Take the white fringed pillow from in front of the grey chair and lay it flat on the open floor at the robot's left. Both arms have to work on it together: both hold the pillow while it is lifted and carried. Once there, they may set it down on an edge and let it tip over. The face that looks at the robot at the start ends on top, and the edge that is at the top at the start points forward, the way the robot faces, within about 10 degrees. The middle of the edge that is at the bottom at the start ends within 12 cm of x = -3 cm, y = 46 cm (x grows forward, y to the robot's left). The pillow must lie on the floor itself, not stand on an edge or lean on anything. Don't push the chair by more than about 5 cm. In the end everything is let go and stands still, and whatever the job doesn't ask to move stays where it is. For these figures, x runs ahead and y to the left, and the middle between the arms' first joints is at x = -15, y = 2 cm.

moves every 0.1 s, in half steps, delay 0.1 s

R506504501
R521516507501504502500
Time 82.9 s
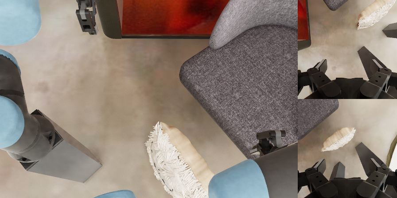C569 R555633260499600500502500400085 L469632352502600503502503400085

R543536512501508504500
R563562519502514506500
R580586521501518507500
R593610522502524509500
R600632521501526512500
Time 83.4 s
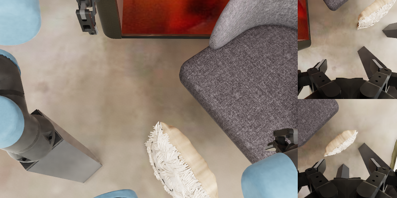C569 R570647264495600502491501400085 L469632352502600503502503400085

R602656517501530512500
R597676514503530513500
R586696507503534513500
R571710500502536516500
R552722492501538514500
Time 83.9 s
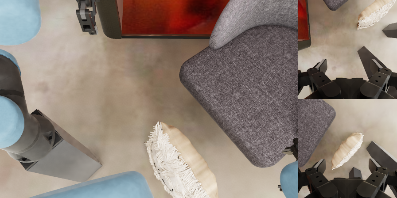C569 R592686267487599506466501406085 L469632352502600503502503400085

R532728485502536516500
R510728480502536516500
R486724475501536517500
R465714474499538516500
R444700473499536516500
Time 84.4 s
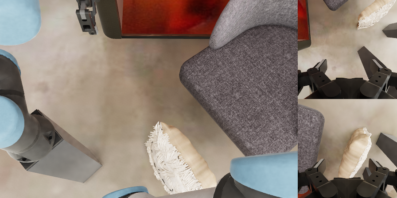C569 R595737263479597512441497419085 L469632352502600503502503400085

R432682474499534516500
R420664476499530516500
R417642478501528514500
R414620481500526513500
R422596484501522512500
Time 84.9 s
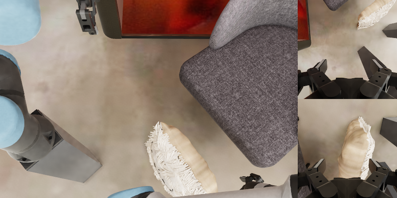C569 R579773258473594518424490436085 L469632352502600503502503400085

R430574488500518510500
R445552492501514507500
R464530495499508506500
R480514498
R492504499
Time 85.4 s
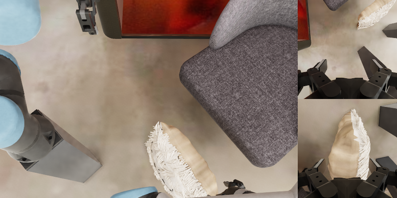C569 R570783257471593521419487443085 L469632352502600503502503400085

R493502498
R493500498
R493500498
R493500501
R496502501
hold
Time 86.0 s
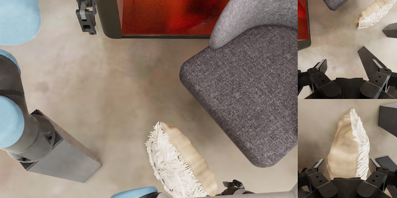C569 R569784257470593521419487443085 L469632352502600503502503400085

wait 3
L506502501
L522512503497504500500
L545524506496508498500
L572540508493512498500
L591556510492514496500
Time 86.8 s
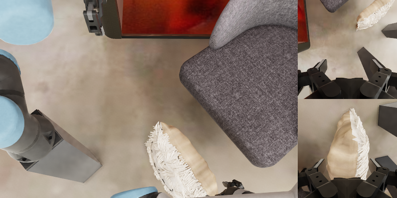C569 R569784257470593521419486443085 L476635353503600501498501400085

L610576511490518497500
L623592511489522496500
L631614509488526494500
L635632507487528493500
L631652502485530491500
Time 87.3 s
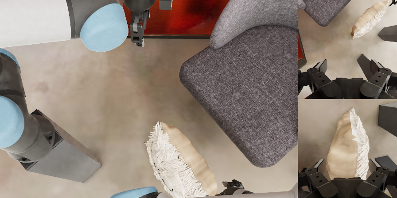C569 R569784257470593521419486443085 L504657355506599491481493402085

L624670497485530491500
L615686492484532489500
L600700486486532488500
L581708477485532487500
L561714471485532487500
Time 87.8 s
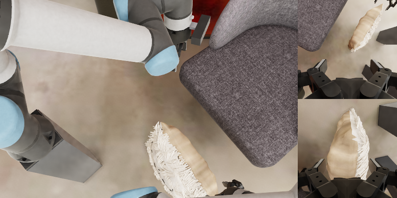C569 R569784257470593521419486443085 L529699354512597478457485411085

L540716464485532487500
L518714458486532485500
L499704453488530484500
L481694449488528484500
L467678447489526486500
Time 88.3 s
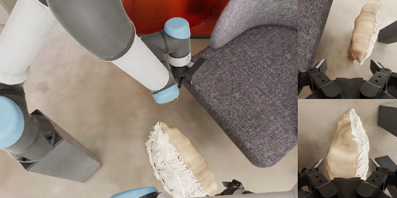C569 R569784257470593521419486443085 L533742346516593466437483425085

L455662446489526486500
L448642446490524487500
L446622450491520489500
L448600456493516491500
L455578464495512491500
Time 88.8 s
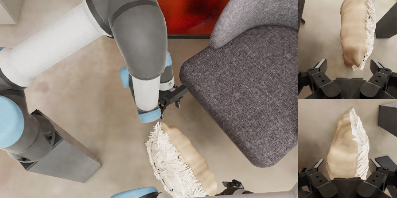C569 R569784257470593521419486443085 L523775335518588456423485438085

L465556471497510492500
L475534481498506497500
L487514490
L496504495
hold
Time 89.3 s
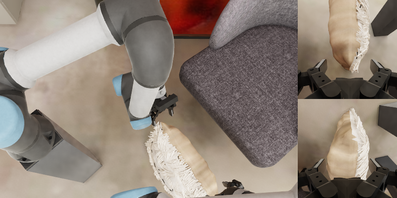C569 R569784257470593521419486443085 L517785330519586453419487443085

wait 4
R498506497 L500508490
R494512495 L501512482
R492518493 L502518476
R494520495 L503518478
R498514497 L502514486
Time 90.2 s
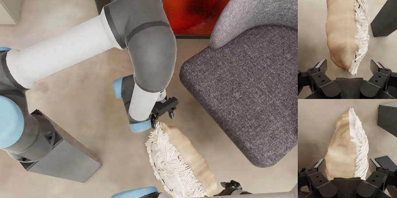C569 R567787256469593521419486443085 L518787326519586452419486443085

R499514498 L503514488
R499516498 L504514489
R499518498 L503516488
R500518500 L504516489
R501516502 L504516492
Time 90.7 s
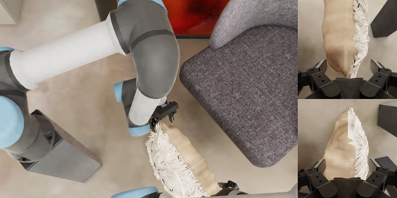C569 R565790256469593521419486443085 L518791323519586452419486443085

R500516503 L505516491
R500514503 L505514494
R501510502 L504508495
R501508502 L503508498
R501508502 L502508496
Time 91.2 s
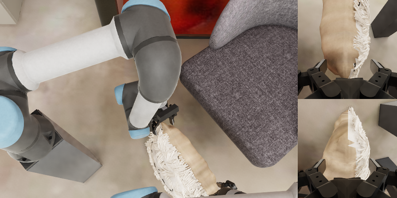C569 R565793257469593521419486443085 L519793322519586452419486443085

R501510502 L502512496
R501510502 L502510496
R501510502 L503508498
R502508503 L503508498
R502508503 L503508498
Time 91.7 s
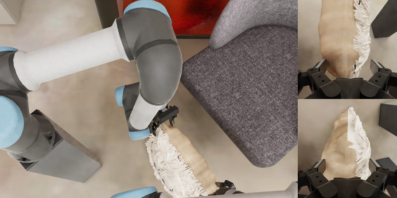C569 R564795257469593521419486443085 L519795321519586452419486443085

R502506503 L503508498
R503506500 L503506498
R503506500 L502506499
R503506500 L502506499
R503506500 L502506499
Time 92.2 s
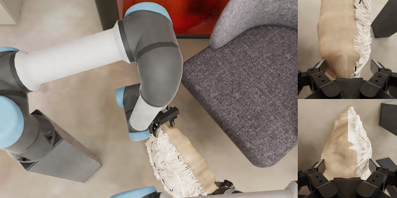C569 R564796257469593521419486443085 L519796320519586452419486443085

R504504502 L503504498
R504506502 L503504498
R502506503 L504506499
R503506500 L503506500
R503504500499500498460 L502506499502498499460
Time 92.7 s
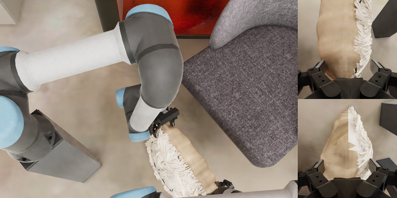C569 R563797258469593521419486443085 L520797320519586452419486443085

R503504500499500498460 L502504499500498500460
R503504500500500497460 L502504499500500500460
R503502500502500499460 L500502500500500500460
R504502499502500499460 L500502500502500499460
R504500499500500500460 L500502500500500500460
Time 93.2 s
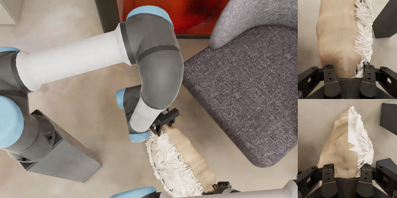C569 R563798258470593521419486443034 L520798319519586452419487443039

R507500499499500498474 L498502501500500500466
R504500499500500500478 L498500501500500500479
R504500499500500500478 L500500503502498499482
R504498499500500500479 L500500503500500500483
R504498499 L500500503500500500483
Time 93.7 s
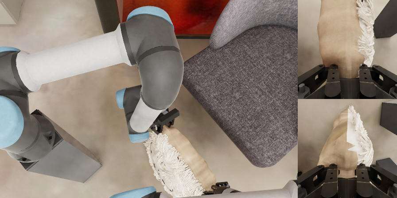C569 R563798258469593521419486443021 L520798319519586452419487443017

R504498499
R506500498
R507498499
R504498499
R504498499
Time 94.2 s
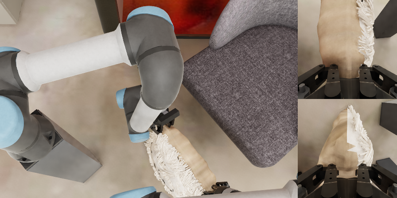C569 R563798258469593521419486443019 L520798319519586452419487443016

R504500499
R506500498
R504500499
R504500499
R501488502 L495488506
R499478506 L492478509
R496468508 L490468510
R496468508 L491468512
R496466508 L490468513
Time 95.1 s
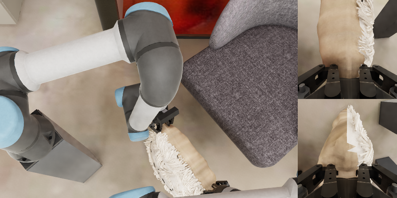C569 R562795259469593521419486443017 L519794320519586452419487443016

R498474507 L491476512
R501486504 L493486508
R503494500 L496496505
R504498499 L498498504
R504498499 L498498504
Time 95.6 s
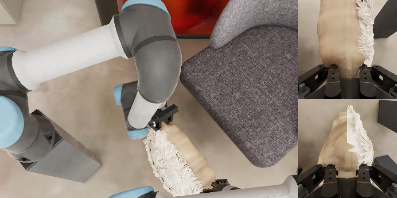C569 R561791260469593521419486443016 L518791321519586452419487443016

R506498501 L498498504
R504498499 L498498504
R504498499 L498498504
R504498499 L498498504
R506498498
R506498498
R506498498
R506498498
R506498498
R498498507 L490500510
R489498516 L481500518
R483500523500498497490 L473500524500498500490
R482500522 L472500522
R482500522 L472500522500496500490
R480500520 L472500522
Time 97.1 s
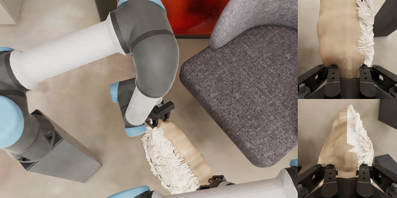C569 R557791264469593521419486442016 L514791325520586452419487443016

R480500520 L470502523
R480500520500498500490 L470502523
R480500520 L470502523
R479502522 L469502522501498502490
R479502522 L469502522
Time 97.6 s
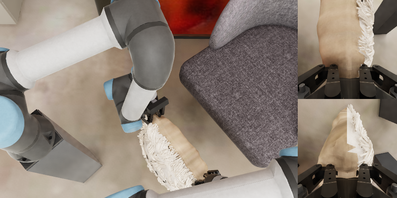C569 R552791269469593521420486441016 L508791330521586452420487442016

R480502520499498498490 L470502523
R480500520 L470502523500498500490
R480500520 L470500523
R479500522 L470500523501496502490
R480502520 L470502523
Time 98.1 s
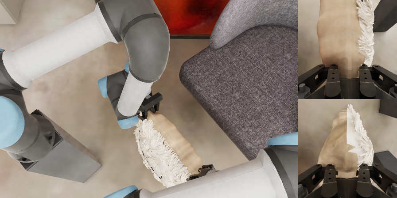C569 R547791274469593520421486441016 L503791334521586453420487441016

R480502520499498498490 L470502523
R480502520 L470502523
R479500522 L470500523
R480502520 L473500524500498500490
R480502520500498500490 L473500524
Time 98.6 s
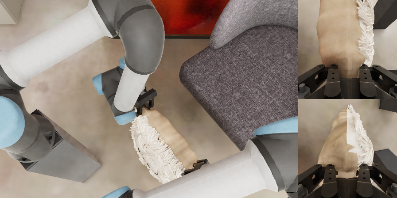C569 R542791280469593520421487440016 L496791339521586453421487440016

R480502520 L472500522
R479502522 L470500523
R480500520 L470500523501498502490
R482502522 L473500524
R482502522499498498490 L472500522500496500490
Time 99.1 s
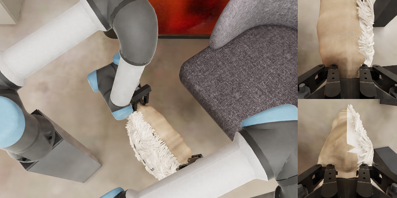C569 R537791285468593520422486439016 L491791343522586453422487439016

R480502523 L471500525
R480500520 L470500523
R480500520 L473500524
R480500520 L473500524
R482502522500498500490 L471500525
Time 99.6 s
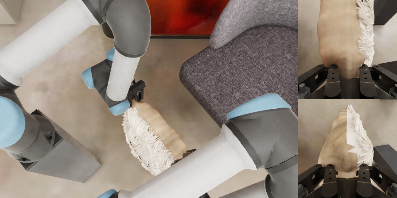C569 R531791290468593519422486438016 L485791348523585453422487438016

R482502522 L473500524501498502490
R482502522 L473500524
R480500520 L473500524
R479500522 L471500525
R479502522499498498490 L471500525
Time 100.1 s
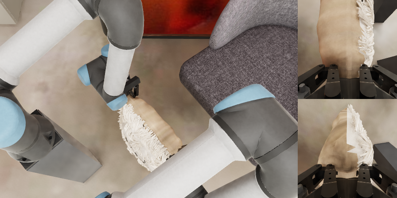C569 R527791294468593519423486437016 L480791352523585453423487438016

R480502523 L471500525501498502490
R482502522 L474500525
R482500522 L474500525
R482500522 L474500525
R482500522500498500490 L474500525500498500490
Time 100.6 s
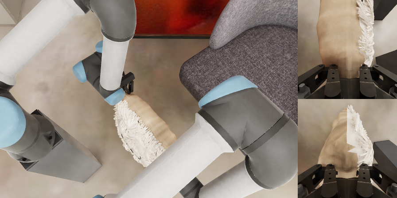C569 R521791300468593518424486437016 L473791357523586453424486437016

R483500523 L475500527
R481498525 L475500527
R482498522497500500490 L476500528501498502490
R482498522 L476500528
R483498523498500501490 L476500528
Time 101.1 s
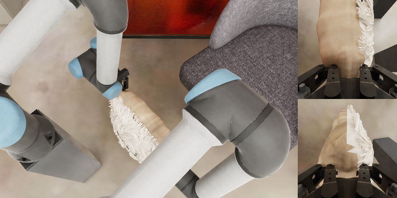C569 R516791305467593517425485436016 L467791361523585453425485436016

R481500525 L476498528501498502490
R482498522498498501490 L476498528
R480498523 L476500528500498503490
R479498522497498502490 L476500528
R480500523 L475500530498500501490
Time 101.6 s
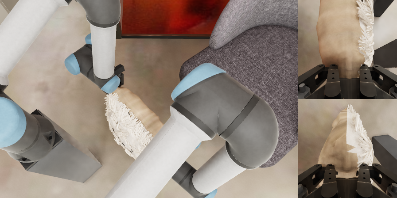C569 R512791309466593516426483435016 L462791365522585452426483435016

R480498523497500502490 L476498528
R480498523 L478500530500498503490
R480498523497500502490 L478500530
R480500523 L476500531500498503490
R479500522497498502490 L476498528
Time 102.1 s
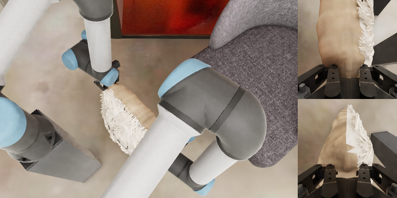C569 R506791315464592514426481435016 L456791370521585451427480435016

R479498522 L476498528500500503490
R479498522495498504490 L476500528500500503490
R477498523 L476500531498500504490
R479500522 L476500531
R479500522497500502490 L478498530500498503490
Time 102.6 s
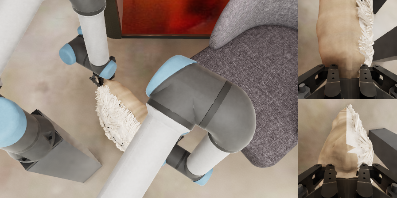C569 R501791320461592512427478435016 L450792375519584449427477436016

R479500522 L478500530
R477500523495500504490 L476500531500498503490
R477500523 L476500531500500503490
R477500523495500504490 L477500533498500504490
R476500521 L476500531
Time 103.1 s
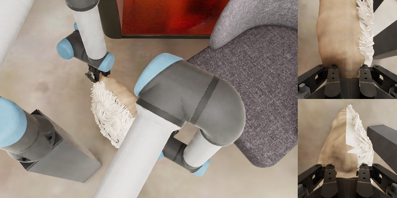C569 R495792325459591509428474435016 L445792379517583447428474435016

R476500521495500504490 L476500531498500504490
R478500520 L478500530
R478502520495500504490 L479500532498500504490
R476502521495500504490 L476500531
R474502522496500505490 L476500531498500504490
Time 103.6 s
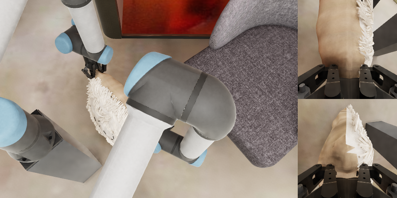C569 R490792330457590507429471436016 L439792384515582445429470436016

R475502520496500505490 L476502531
R475504520 L478502530498500504490
R473504518495500504490 L475502530498500504490
R473506518495500504490 L475504530
R474506515494500505490 L475504527497500502490
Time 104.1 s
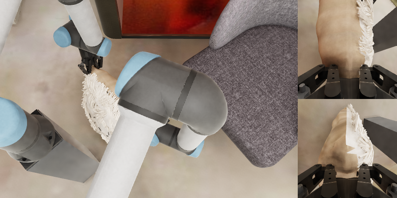C569 R485792335454589505430467437015 L434793390513581443430466437016

R474508515494500505490 L475506527497500502490
R474506515494500505490 L475506527496500505490
R474508515494500505490 L475506527
R474508515495500504490 L475506527498500504490
R473508514494500505490 L475506527498500504490
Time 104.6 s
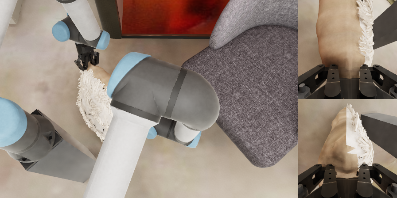C569 R480793340451587502431463438015 L428793394510580441431463438016

R473508514494500505490 L475508527496500505490
R473510514494500505490 L474508525496500505490
R474510515495500504490 L475508527
R474510515494500505490 L475506527498500504490
R474508515494500505490 L475508527496500505490
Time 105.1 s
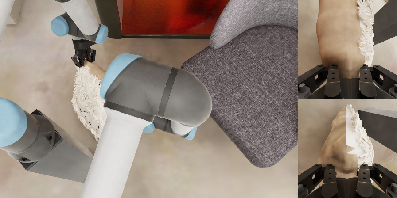C569 R475794345449586499432459439015 L424795399508578438432459439016

R473510514494500505490 L474508525496500505490
R473510514494500505490 L474508525495500504490
R474510515494500505490 L474508525497500502490
R474510515494500505490 L475510527496500505490
R473512514494500505490 L474510525496500505490
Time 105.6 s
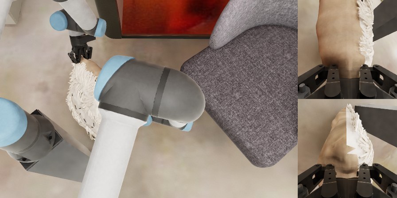C569 R469795350446584496434454440015 L418796404505576435434454441016

R473512514494500505490 L474510525496500505490
R475514514494500505490 L477512526496500505490
R479516516492500506490 L480514526496500505490
R479518516493500508490 L481514528496500505490
R479516516493500508490 L481514528496500505490
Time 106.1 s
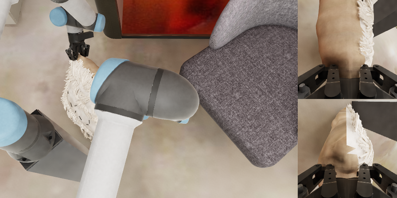C569 R464797354443582493436450442015 L413798408502574433436449442016

R485512507 L486510518
R495514504 L497514515498500504490
R502518503495500504490 L503516513
R503522508495500504490 L503520518498500504490
R502520506494500505490 L505518516498500504490
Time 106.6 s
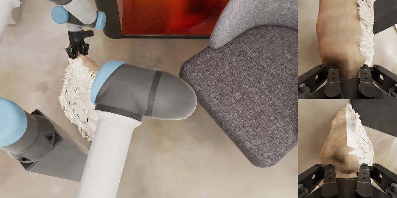C569 R463800358440579491438446444015 L412801412500572431437446444016

R502518503 L504516515
R504518502 L505514514497500502490
R503514500497500502490 L504512512
R504514499 L506512511
R506514498 L507510509500500503490
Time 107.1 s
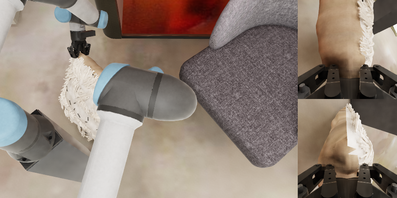C569 R464803360439578489438444444015 L412804414499570429438444445016

R506514498497500502490 L507510509
R506512498 L507510509
R504512499 L505510509
R504512499497502502490 L505508509500500503490
R503512498 L505508509
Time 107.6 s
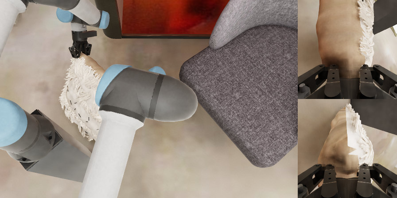C569 R465805361438577489439443445015 L413806415498570428439442445016

R505510496 L506506508
R505508496 L505506506
R505508496496500501490 L505506506
R505510496 L505508506
R505510496 L506508508
